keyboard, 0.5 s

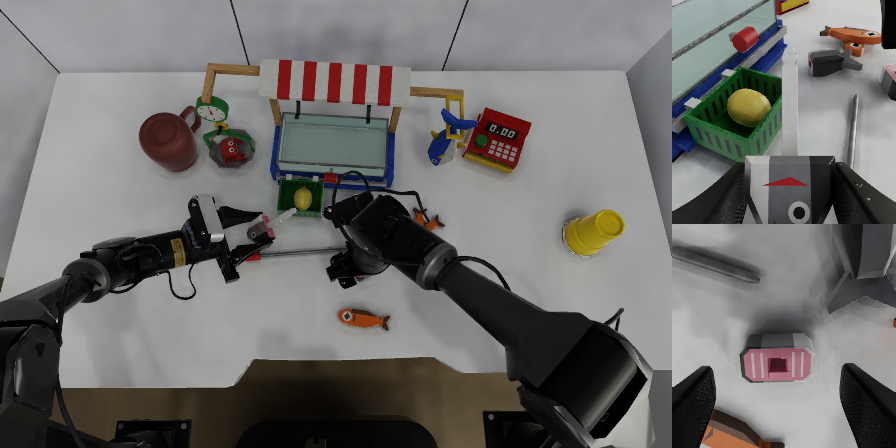R 55 714 159, 0 100 -1, 91 0 41, 70. L -129 703 219, 84 42 35, 36 4 -93, 46. Camera 757, 0 95 31, 100 0 0

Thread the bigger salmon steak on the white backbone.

R> f15 s1 x1 L> x11
